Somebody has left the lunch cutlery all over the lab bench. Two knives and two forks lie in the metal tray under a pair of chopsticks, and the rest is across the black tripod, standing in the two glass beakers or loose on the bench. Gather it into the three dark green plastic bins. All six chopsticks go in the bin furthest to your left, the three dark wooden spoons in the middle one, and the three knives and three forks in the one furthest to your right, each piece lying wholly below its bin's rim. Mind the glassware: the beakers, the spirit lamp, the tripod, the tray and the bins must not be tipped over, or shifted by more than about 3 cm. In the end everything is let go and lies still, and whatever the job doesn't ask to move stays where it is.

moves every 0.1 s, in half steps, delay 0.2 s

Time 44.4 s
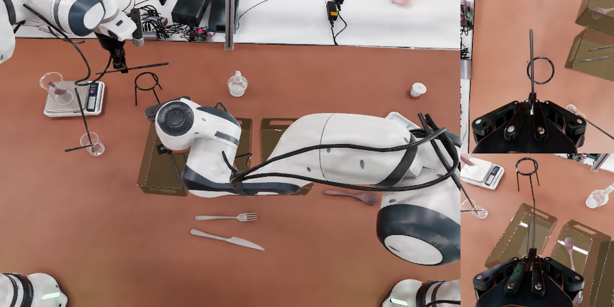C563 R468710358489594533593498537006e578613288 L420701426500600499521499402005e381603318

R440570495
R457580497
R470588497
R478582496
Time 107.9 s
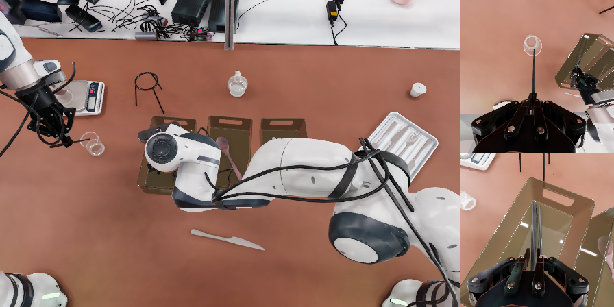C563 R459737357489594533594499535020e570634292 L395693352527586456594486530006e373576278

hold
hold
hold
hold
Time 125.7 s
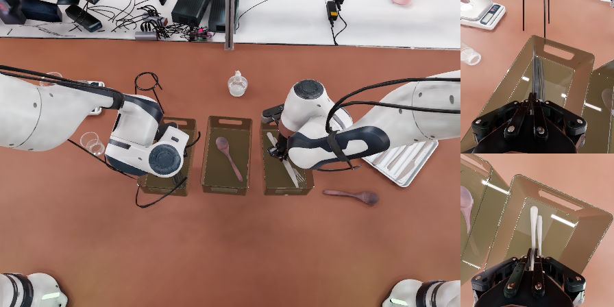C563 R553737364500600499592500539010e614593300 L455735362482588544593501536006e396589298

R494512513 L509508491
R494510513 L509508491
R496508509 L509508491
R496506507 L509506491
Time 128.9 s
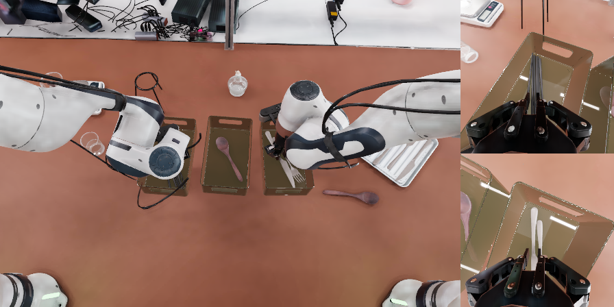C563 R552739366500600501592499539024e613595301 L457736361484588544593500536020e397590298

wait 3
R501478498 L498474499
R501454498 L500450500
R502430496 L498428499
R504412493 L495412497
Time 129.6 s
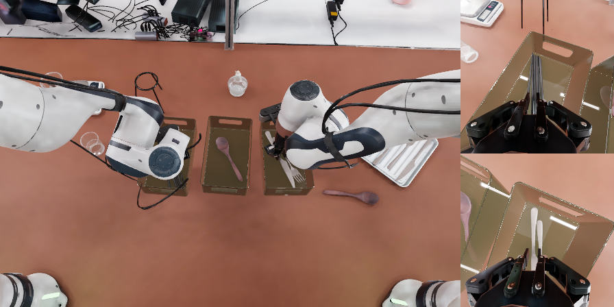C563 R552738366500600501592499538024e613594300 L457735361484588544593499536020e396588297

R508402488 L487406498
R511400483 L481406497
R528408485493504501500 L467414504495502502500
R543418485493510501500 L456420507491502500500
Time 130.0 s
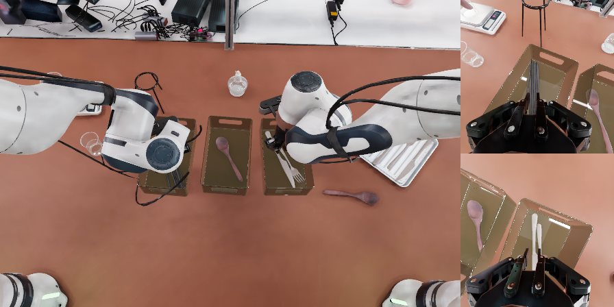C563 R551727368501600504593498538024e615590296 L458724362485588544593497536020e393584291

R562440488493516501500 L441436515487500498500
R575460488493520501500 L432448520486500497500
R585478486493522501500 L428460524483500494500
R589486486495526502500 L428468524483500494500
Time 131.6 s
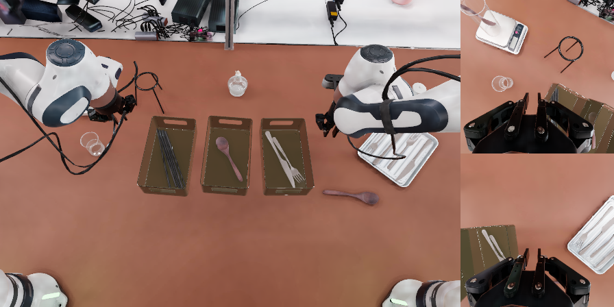C563 R593719377503600500599497489024e627582288 L421702381497598519590494543025e380576277

R572504493500530504500 L445470531478502491500
R572504493500530504500 L448474532476502490500
R572504495500528504500 L450476533475502488500
R572506495499528506500 L453480537475502488500
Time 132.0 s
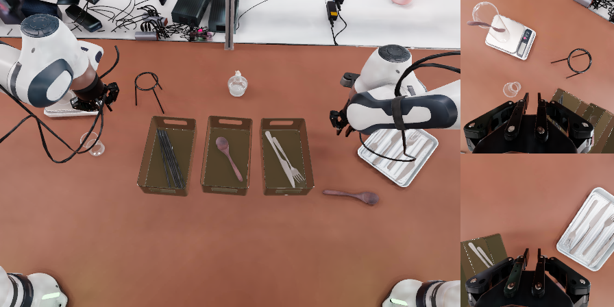C563 R605721379503600500597497475024e630582289 L410697386499599512589496545025e378576278

R571506497499530506500 L452482539476502486500
R570508499499530506500 L454482540474504485500
R567512500500530504500 L456482539474504485500
R566514501500530504500 L455480540474504485500
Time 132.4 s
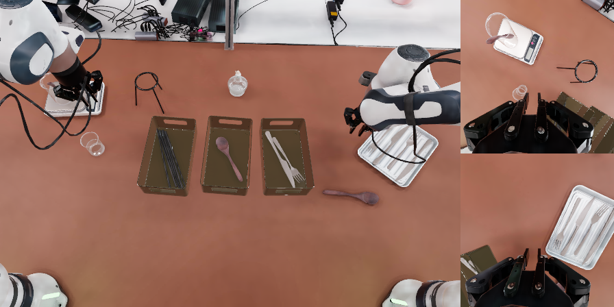C563 R617722381503600500592498461024e632582289 L400694391502600504588497548025e375577282

R566518501500530504500 L457480541475502483504
R566518501497530505500 L459478542475502483500
R567518504497530505500 L459478542475502483505
R565516508499530506500 L459478542475504483500
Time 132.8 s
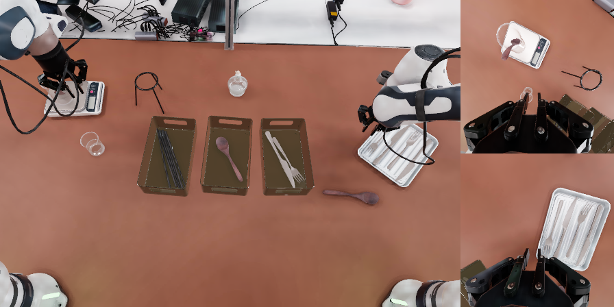C563 R628724382503600500586498448024e635583290 L390690396505600495587498550029e371580289

R564516514500530504500 L458478544476504481500
R564516516500530504500 L458478544476504481500
R551514514500524504500 L457480546477504480500
R540512513499520506500 L456484548477504480500
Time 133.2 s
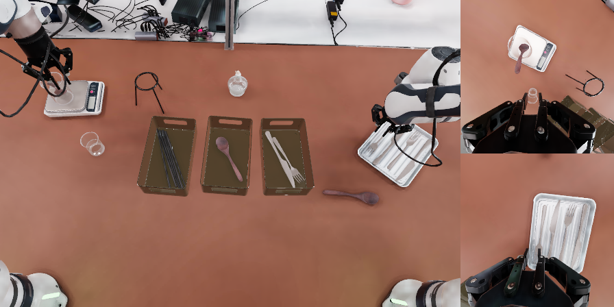C563 R639726383503600500577497437024e637584292 L380687401508599486586500551030e367584296

R526510511499516506500 L456490549477504480500
R516508508499512506500 L456496549477502480500
R506506505499508506500 L474500539482504482500
R498504504500506504500 L480508537484504483500
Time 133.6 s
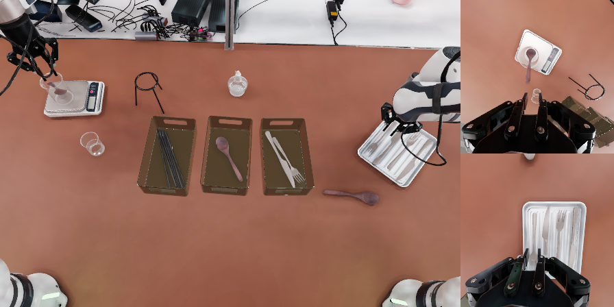C563 R646727385503600500572498431024e639585294 L370684406512597477585502553030e363591305

R495502502500504504500 L484512532484506483500
R495502502500504504500 L483512530486506484500
R496502500500504504500 L488510523489506486500
R496502500 L490512520491506487500
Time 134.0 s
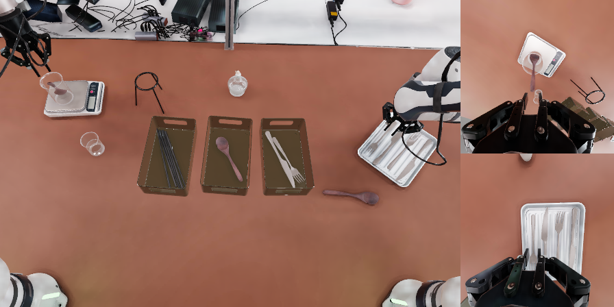C563 R646728385503600500571498429024e639585295 L365686411516595471584503554030e360599313

R494502499 L495512515491508487500
R494502499 L496510512491508487500
R494502499 L495510511493508488500
R494502499 L498508508493508488500
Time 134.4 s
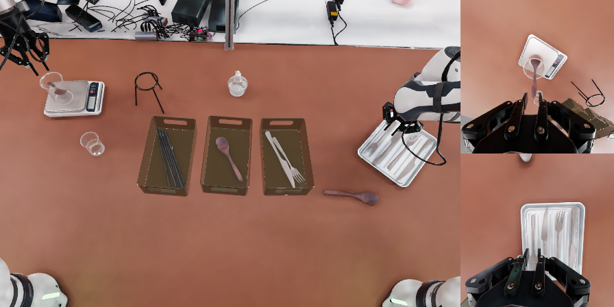C563 R646728385503600500570498429024e639585295 L362688413517593469584503555030e359605318

R494502499 L497508505495508488500
R496502500 L497508505495508488500
R496502500 L497508505494508490500
L499506502494508490500
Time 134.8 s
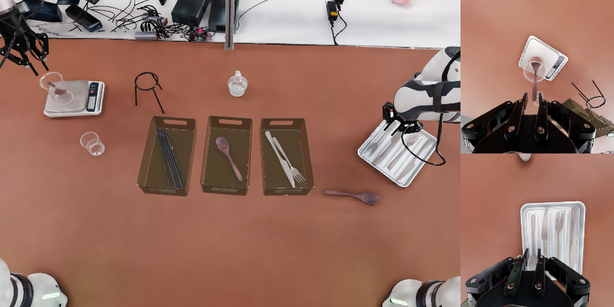C563 R646728385502600500569498428024e639585295 L361690414518593468583503555030e358608320

L502502501494508490500
L504500500495508491500
L505498498495508491500
L506498496495508491500
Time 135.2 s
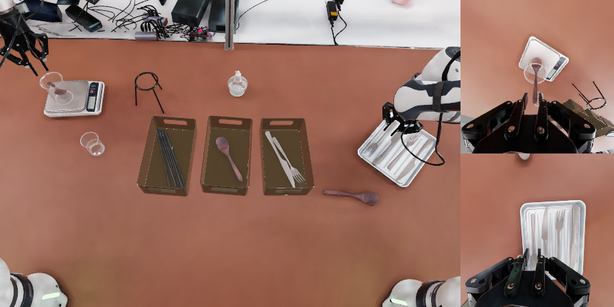C563 R646728385501600500569499428024e639586295 L360691415519592467583503555030e358610321

L506498496495508491500
L506498496495508491500
L507498495495508491500
L507498495495508491500
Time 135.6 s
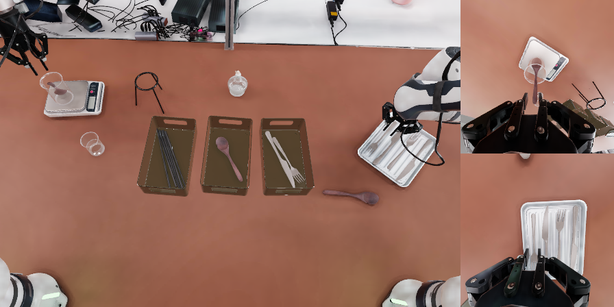C563 R646728385501600500570499428024e639586295 L360691415519592467583503555030e357611322

L507498495495508491500
L507500495495508491500
L509500495497508492500
L509500495497508492500
L509498495497508492500
L509498495497508492500
L509498495497508492500
L509500495497508492500
L509498495497508492500
L508498497497506492500
L508498497497506492500
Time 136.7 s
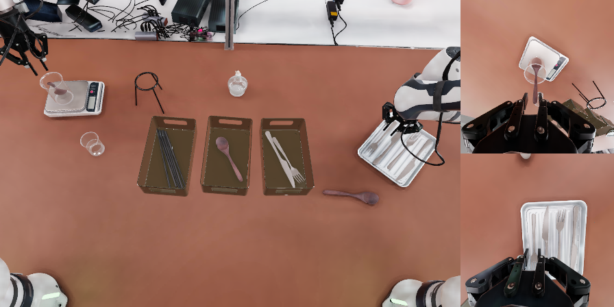C563 R646728385501600500570499428024e639586295 L360691415519592467584502555030e357611322

L508498497497506492500
L508500497497506492500
L508500497497506492500
L508500497497506492500
L508498497497504492500
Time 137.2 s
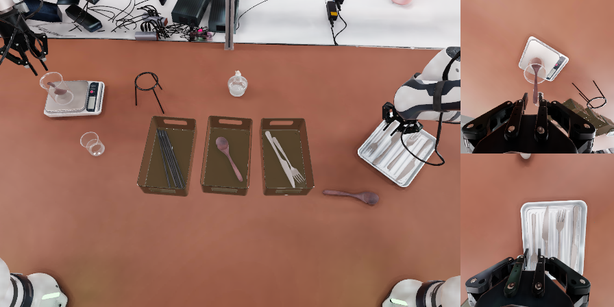C563 R646728385501600500570499428024e639586296 L360691415519592466584502554030e357611322

L508498497497504492500
L508498497497504492500
R499516502 L508498497497504492500
R497532505502498501500 L508498497497504492500
R498544508 L508498497497504492500
R496552507 L507498499497504492500
R497548505 L506500501498502495500
R499540506 L504500502
R499530506 L504500502
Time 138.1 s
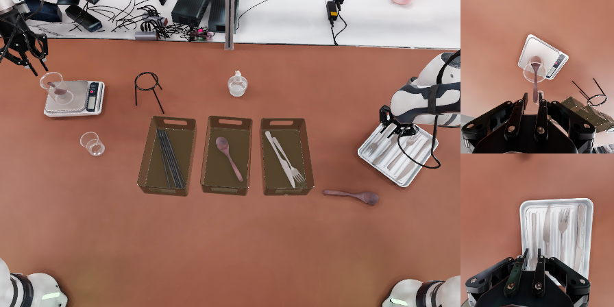C563 R645735385501600500570500429024e639588299 L360691415521591465585501553030e357612322

R499522506 L504498500
R499518506 L504498500
R498516504 L504498500
R498514504 L504498500
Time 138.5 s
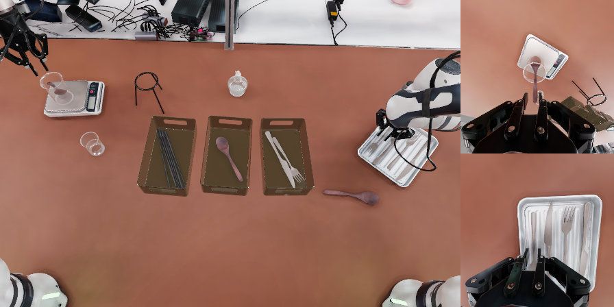C563 R645739386501600500570500429024e640591302 L360691415521591465585501553030e357613323

R498512504 L504500500
R498510504
R499510502
R499510502
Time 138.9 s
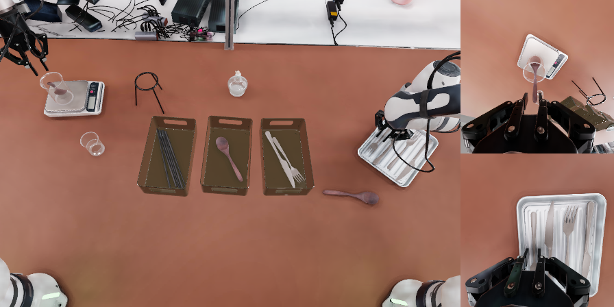C563 R645741386501600500570500429024e640592303 L360691415521591465585500553030e357613323

R499510502
R499508502502498501476
R499508502502498501476
R500508500502500501480
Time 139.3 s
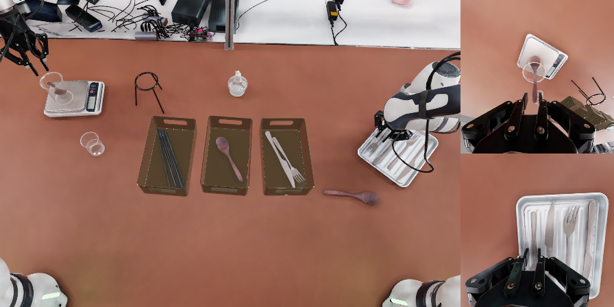C563 R645741386500600500570500429021e640592303 L361691415522591465585500553030e357613323

R504508497500500500489
R504508496500500500494
R504508496500500500494
R504508496500500500494
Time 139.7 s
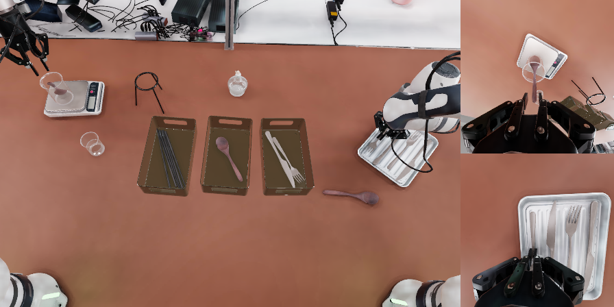C563 R645741387500600501570501429007e640592303 L361691415522591465585500552030e357613323

R504508496
R504508496
R504508496
R504508496
R504476488496500498494
R503442479494500499494
R503412481494500499494
R503384486
R503398490
R502426487
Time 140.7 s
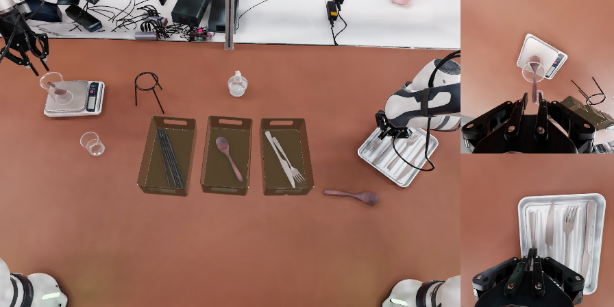C563 R645736386500600500570500429007e639590301 L361691415522591465585500552030e357613323

R504458484
R503480479
R503486479
R504486484
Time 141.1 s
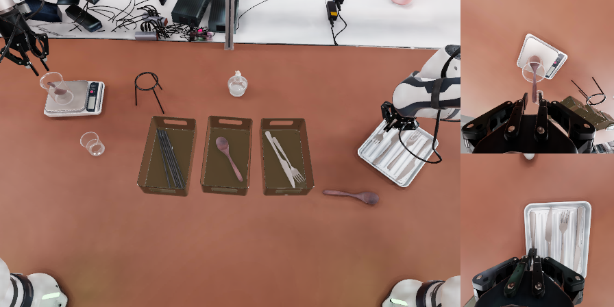C563 R645728387500600500570500429007e639587296 L361691415522591465585500552030e357613323

R503486486
R503484486
R503484486
R503484486
R502484487
R502484487
R502486487
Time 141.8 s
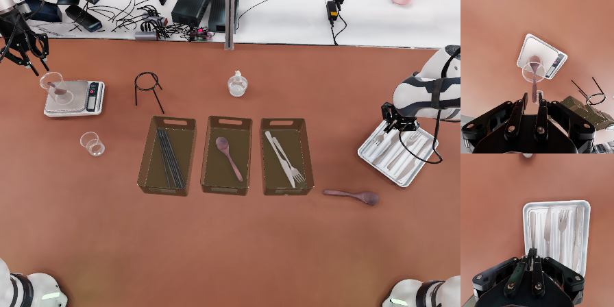C563 R645728386500600499570499428007e639586296 L361691415522591465585500552030e357613323

R501488489
R501490489
R501490489
R501490489
R501490489
R501490489
R499492493
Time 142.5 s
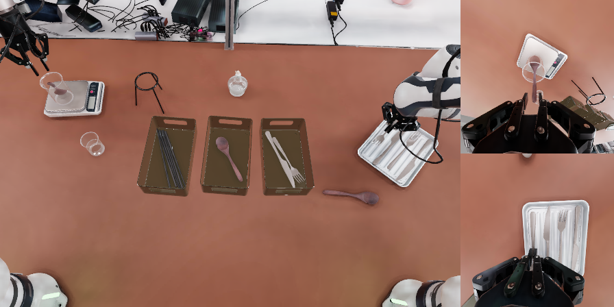C563 R645728386500600499570499428007e639586295 L361691415522591465585500552030e357613323

R500494496
hold
hold
hold
